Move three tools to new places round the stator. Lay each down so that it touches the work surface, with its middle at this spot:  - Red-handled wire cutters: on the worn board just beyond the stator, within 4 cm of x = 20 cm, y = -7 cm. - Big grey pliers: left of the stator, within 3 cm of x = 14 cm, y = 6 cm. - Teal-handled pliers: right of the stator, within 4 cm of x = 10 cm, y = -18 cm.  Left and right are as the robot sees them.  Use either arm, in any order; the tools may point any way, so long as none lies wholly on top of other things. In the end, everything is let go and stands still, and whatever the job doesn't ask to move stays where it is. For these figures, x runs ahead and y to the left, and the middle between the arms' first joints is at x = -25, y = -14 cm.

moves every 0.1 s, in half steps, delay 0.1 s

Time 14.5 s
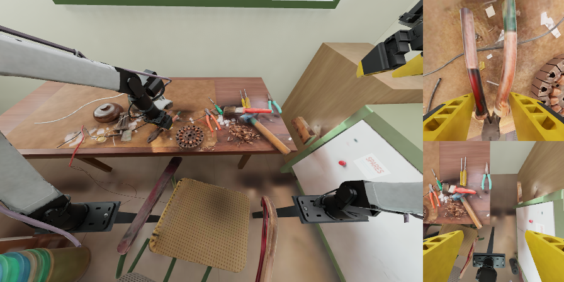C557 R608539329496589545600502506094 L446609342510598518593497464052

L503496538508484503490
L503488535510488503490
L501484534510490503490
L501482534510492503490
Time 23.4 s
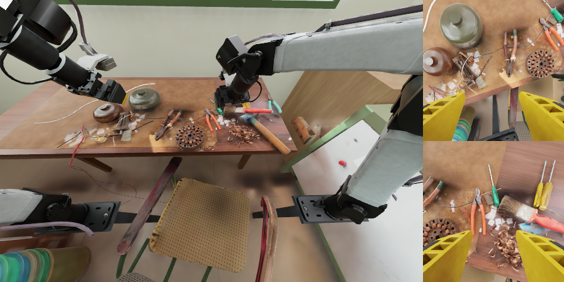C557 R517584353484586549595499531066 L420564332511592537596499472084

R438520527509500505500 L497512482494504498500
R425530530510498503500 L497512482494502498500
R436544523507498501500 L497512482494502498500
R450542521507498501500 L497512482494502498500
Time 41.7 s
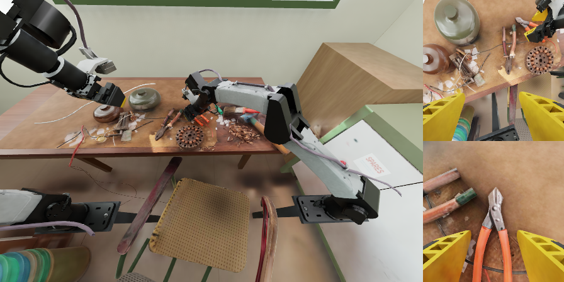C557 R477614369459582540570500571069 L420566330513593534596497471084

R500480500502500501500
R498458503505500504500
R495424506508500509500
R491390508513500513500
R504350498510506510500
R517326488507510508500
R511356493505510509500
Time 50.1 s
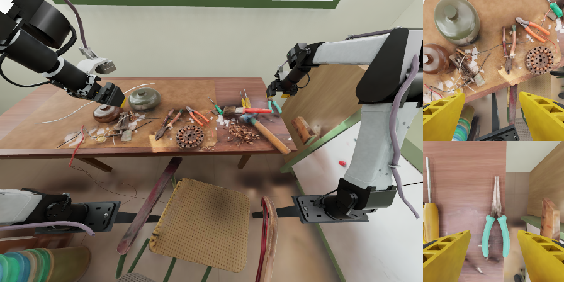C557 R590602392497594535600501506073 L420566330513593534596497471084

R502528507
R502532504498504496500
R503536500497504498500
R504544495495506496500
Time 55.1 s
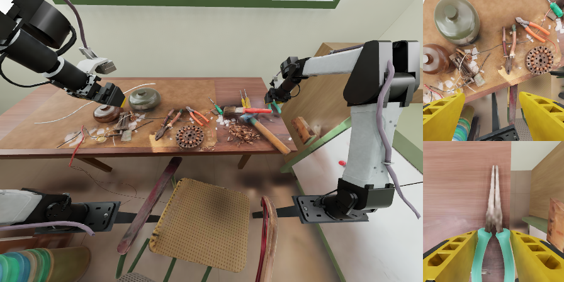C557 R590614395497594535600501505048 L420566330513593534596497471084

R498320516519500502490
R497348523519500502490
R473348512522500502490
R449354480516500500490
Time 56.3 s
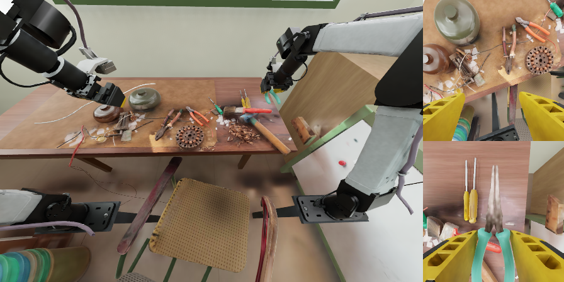C557 R570588380496593536600501509048 L420566330513593534596497471084

R451452466513506500490
R452458461511508499490
R443462450508508499490
R452462461510508500490
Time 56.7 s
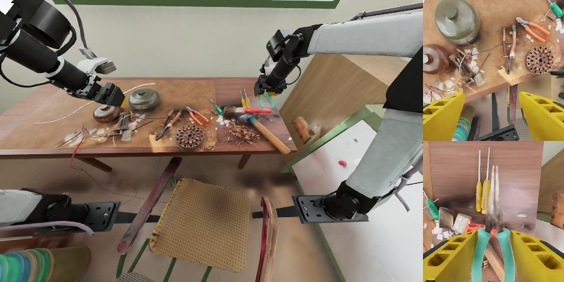C557 R561587372496593536600500509048 L420566330513593534596497471084

R453462460510508500490
R454462458510508500490
R445462451510508500490
R454462461510508500490
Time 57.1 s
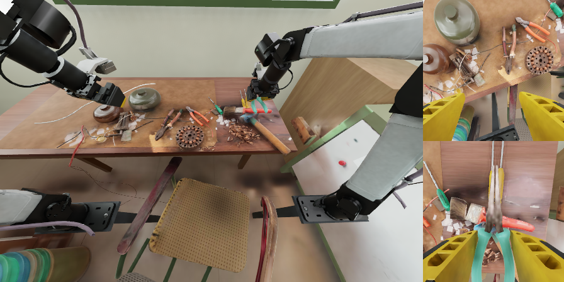C557 R551588364497594535600500510048 L420566330513593534596497471084

R454462461510508500490
R455464457508510499490
R447466448507508498490
R458466456507508501490
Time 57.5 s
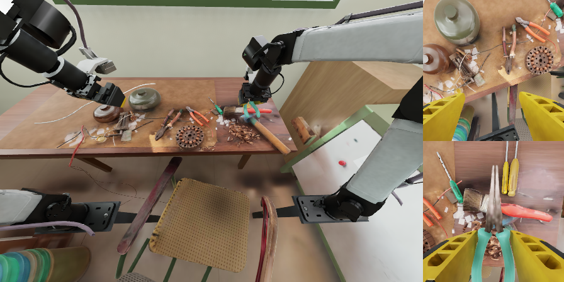C557 R542587357497594535600500510048 L420566330513593534596497471084

R458466459509508502490
R457466458508510499490
R447466448508508499490
R454464461509508502490
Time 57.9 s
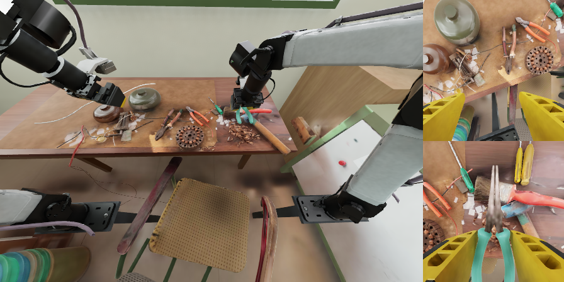C557 R533588348498594534599499510048 L420566330513593534596497471084

R452472470510508503490
R450480473510510500490
R437486467510508500490
R445488476507508501490
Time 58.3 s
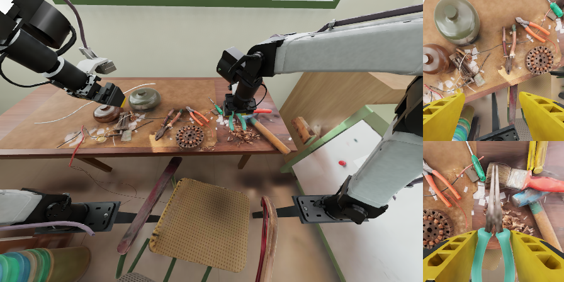C557 R525588340497594534600499510048 L420566330513593534596497471084

R452516493506508499490
R458538505507508498490
R453552508507508498490
R462532506508506499490
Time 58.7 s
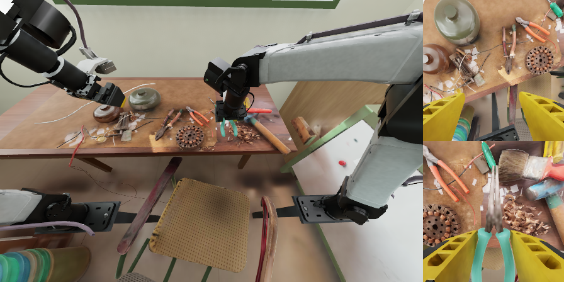C557 R517593336498594533600499509048 L420566330513593534596497471084

R471528510508504499490
R477524520509504502490
R482534519507504498490
R489540514504504495490
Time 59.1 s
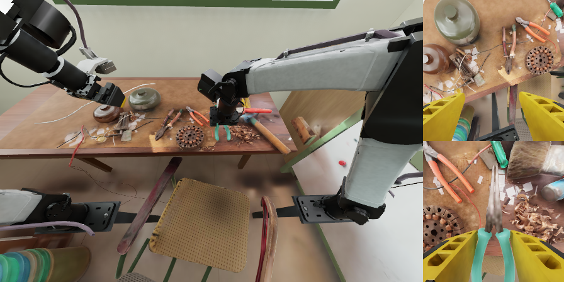C557 R513599337496594534600501509048 L420566330513593534596497471084

R491528511504504495490
R491520511505504497490
R493516512505504497490
R491518511505504497490
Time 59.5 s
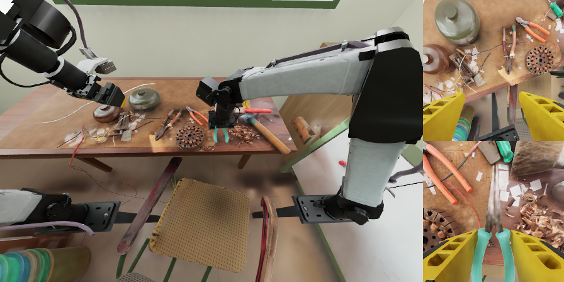C557 R511605338497594534600500508048 L420566330513593534596497471084

R494518511505504497490
R491516511505504497490
R494516511505502497490
R494516511505502497490
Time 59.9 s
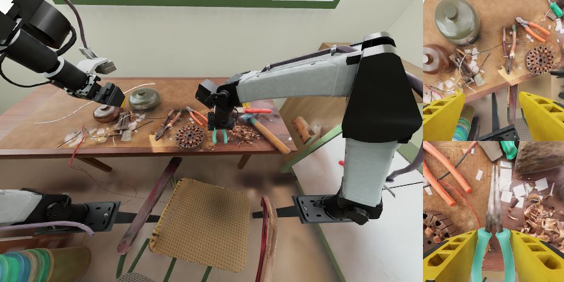C557 R511607338497594534600500508048 L420566330513593534596497471084

R494510511505502497490
R498508506504502495490
R498506506504502495490
R497502508505502497490
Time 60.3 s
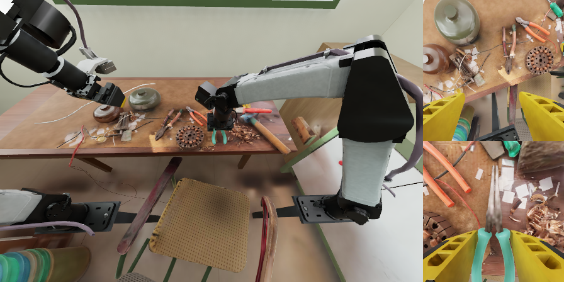C557 R510609338497594534600500508048 L420566330513593534596497471084

R497500508505502497490
R497500508505502497490
R497502508505502497490
R497502508505502497490
R497502508505502497490
R497502508505502497490
R497500508505502497490
R497498508505502497490
R495494506
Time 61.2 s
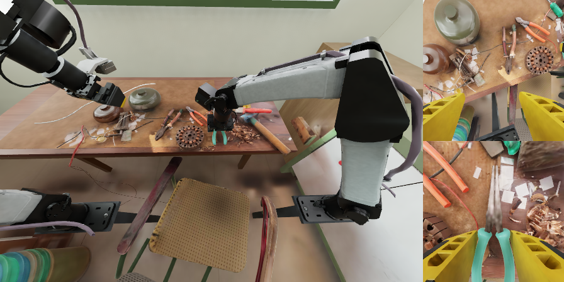C557 R511610339498594534600499508048 L420566330513593534596497471084

R492490507
R493490505
R492490507
R493490505
R492490504
R492490504
R492490504
R493490505
R493490505
R492490507
R493490505
R493490505
R491496505
R489502507504504501490
R488504508
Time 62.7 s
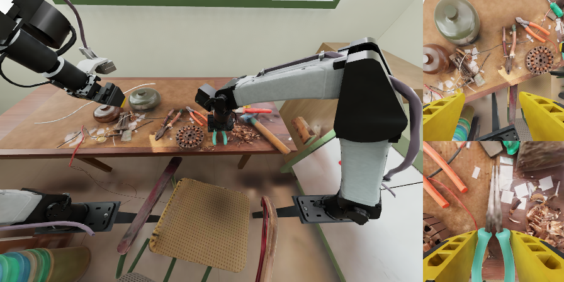C557 R511611339499594534600498508048 L420566330513593534596497471084

R488506508
R487504510
R484500510
R487502510
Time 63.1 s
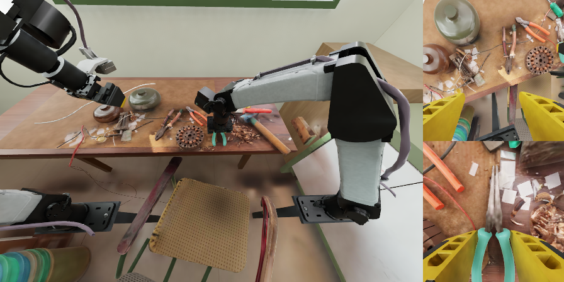C557 R511613339500594534600498507048 L420566330513593534596497471084

R484504510
R484500510
R488506508
R492512504501500498490
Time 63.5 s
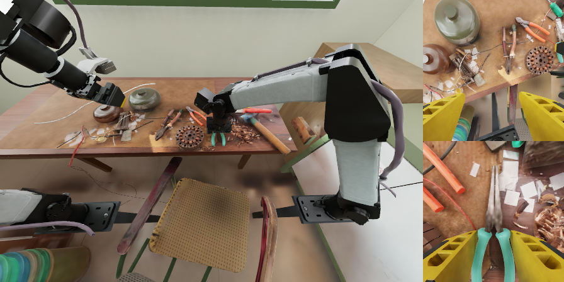C557 R510614340499594535600499507048 L420566330513593534596497471084

R496514502
R497520500499500494490
R500500500500500500490
hold
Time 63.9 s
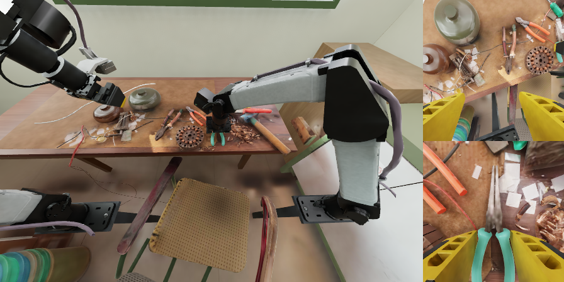C557 R509614340499594535600499506048 L420566330513593534596497471084

hold
hold
R501502498500500500519
R501502498500500500519
R502502497498500499516
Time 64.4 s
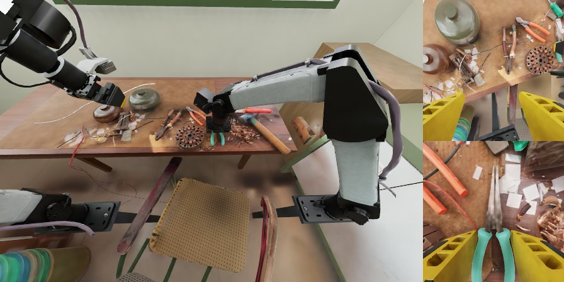C557 R509614341498593536600500506057 L420566330513593534596497471084

R504502495
R504502495
R504502495
R500480500502500501500
R496458502505500507500
R491424505510500513500
R487390510515500520500
R504360498513500518500
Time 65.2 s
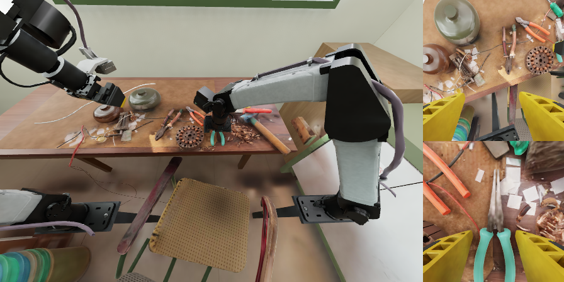C557 R508612341496593537600501506065 L420566330513593534596497471084

R525352484508500512500
R557368474503500505500
R572384473
R586410476
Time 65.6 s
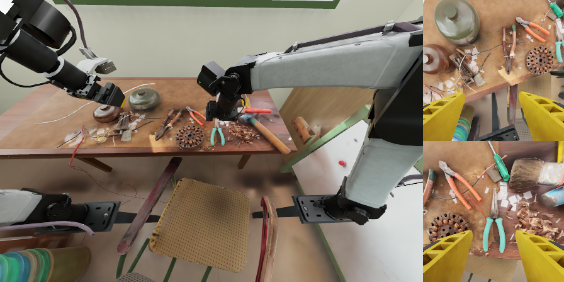C557 R512591339491591541600507507065 L420566330513593534596497471084

R588430483
R584446485
R583454482
R583454479
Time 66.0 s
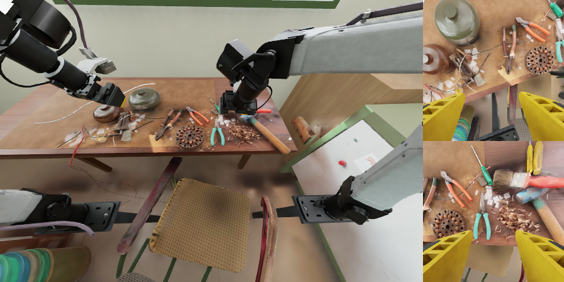C557 R525581337491590543600508505065 L420566330513593534596497471084

R579456481
R571458482499494502500
R562466480499494502500
R553474481496494502500
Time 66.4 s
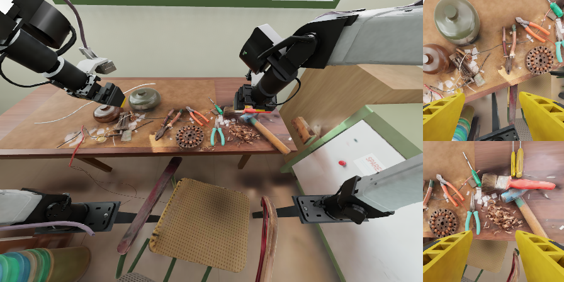C557 R536574335491590543600508505065 L420566330513593534596497471084

R545478482496494502500
R538482484496496502500
R531484484
R528486484
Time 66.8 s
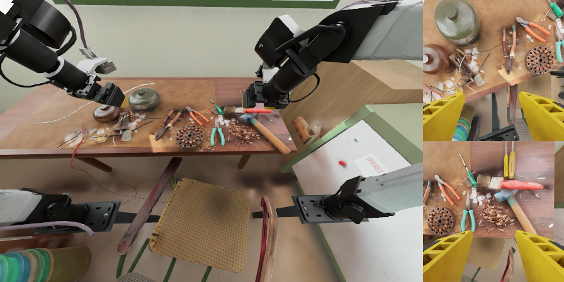C557 R543572334490590543600508505065 L420566330513593534596497471084

R527486486
R527486486
R524486486
R522488485
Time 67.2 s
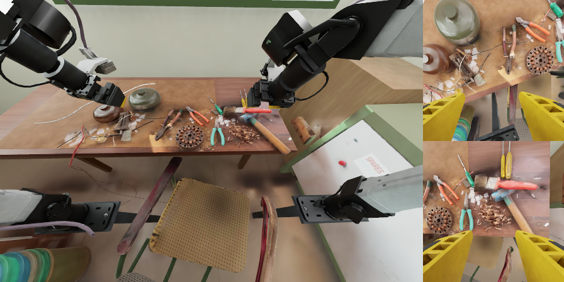C557 R546570334490590543600508505065 L420566330513593534596497471084

R520492485
R516494487
R511494486
R510494487
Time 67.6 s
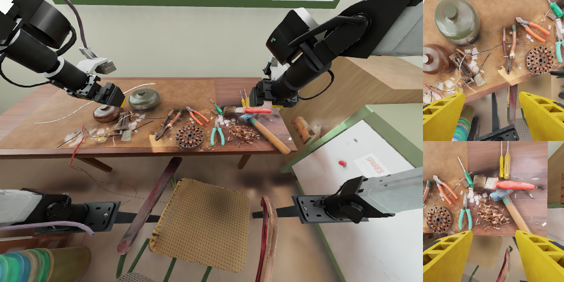C557 R547570334490590543600508506065 L420566330513593534596497471084

R510494487
R510494487
R510494487
R510494487
R506494492
R502498494
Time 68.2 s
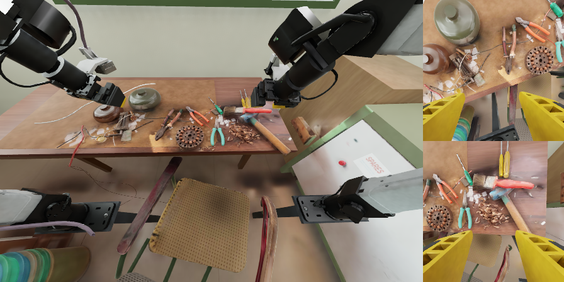C557 R548569333490590542599509506065 L420566330513593534596497471084

hold
hold
hold
hold
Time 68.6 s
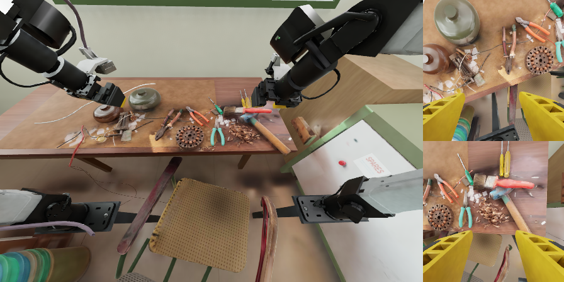C557 R548569332489590542599509507065 L420566330513593534596497471084

hold
hold
hold
hold
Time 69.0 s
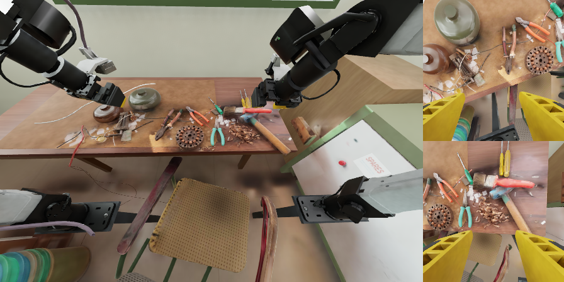C557 R548569332489590541599509507065 L420566330513593534596497471084

hold
hold
hold
hold
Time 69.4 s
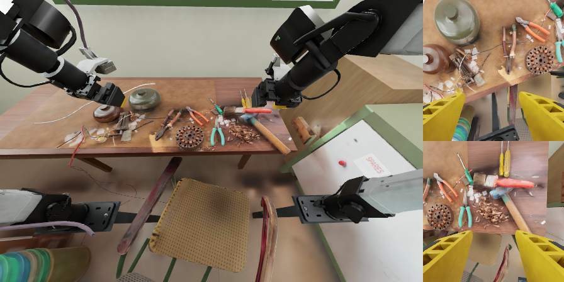C557 R548569332489590541599509507065 L420566330513593534596497471084

hold
hold
hold
hold
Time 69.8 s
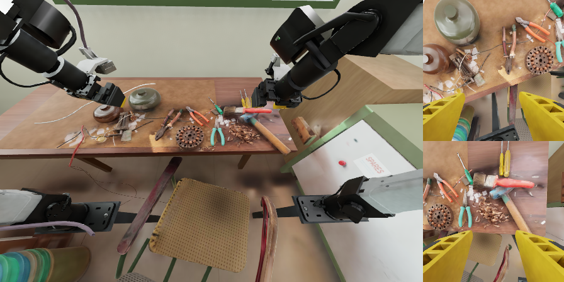C557 R548569332489590541599509507065 L420566330513593534596497471084

done
